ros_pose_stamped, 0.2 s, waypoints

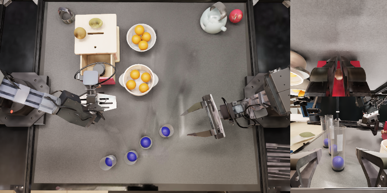R -99 -135 104, -28 96 -5, 96 28 0, 63. L 9 177 47, 47 2 -88, -4 100 0, 4. Camera -155 9 943, 18 0 -98, 0 -100 0
right_pose: {position: {x: -0.0989, y: -0.1347, z: 0.1043}, orientation: {x: -0.434, y: -0.579, z: -0.415, w: 0.551}}
right_gripper: {position: 0.0626}
left_pose: {position: {x: 0.0085, y: 0.1769, z: 0.0474}, orientation: {x: -0.018, y: 0.971, z: 0.005, w: 0.240}}
left_gripper: {position: 0.0042}

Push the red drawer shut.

right_pose: {position: {x: -0.0989, y: -0.1407, z: 0.1123}, orientation: {x: -0.431, y: -0.579, z: -0.418, w: 0.551}}
right_gripper: {position: 0.0630}
left_pose: {position: {x: 0.0084, y: 0.1769, z: 0.0474}, orientation: {x: -0.019, y: 0.971, z: 0.006, w: 0.239}}
left_gripper: {position: 0.0037}
